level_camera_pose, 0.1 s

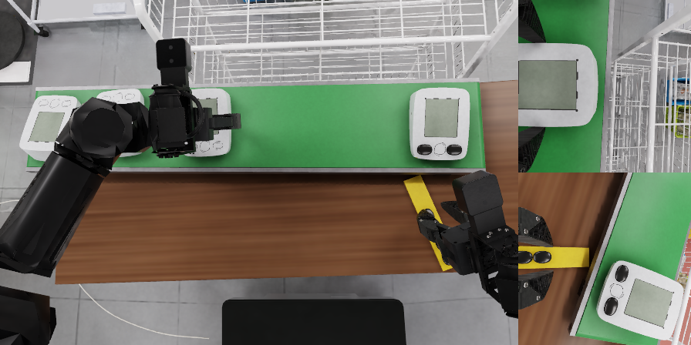R 216 812 81, -15 88 45, 94 -1 33, 31. L -201 813 258, 0 95 31, 100 0 2, 96. Camera 905, -12 98 19, 99 12 0
R554703270485588545594499533031 L450703314500595531600500502096

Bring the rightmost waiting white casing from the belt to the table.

R554704269485588545594499534031 L452699311500595531600500502085
